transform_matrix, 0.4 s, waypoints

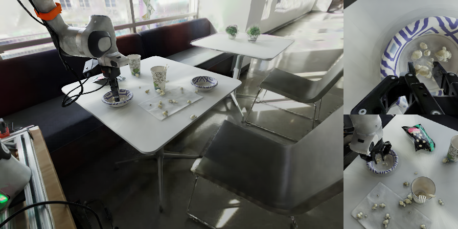R 448 215 35, 0 0 -100, 39 92 0, 33. Camera 189 -521 463, 51 63 -59, 77 -63 -1
matrix: -0.922 0.388 -0.003 0.448 0.388 0.922 0.003 0.215 0.004 0.002 -1.000 0.035; gripper: 0.033

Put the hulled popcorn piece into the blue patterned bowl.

matrix: -0.922 0.388 -0.004 0.446 0.388 0.922 0.001 0.214 0.004 -0.001 -1.000 0.037; gripper: 0.032
